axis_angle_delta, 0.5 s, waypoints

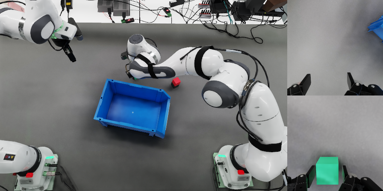R 519 7 19, -1 0 -100, 49 -87 0, 55. L 508 352 254, 0 -1 -100, -86 -50 1, 74. Camera -58 -3 1037, 39 -3 -92, -1 -100 3

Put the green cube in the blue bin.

right position: 0.2 0.1 1.7; rotation: 0.43 -0.90 -0.04 0.4; gripper: 0.0
left gripper: 7.4
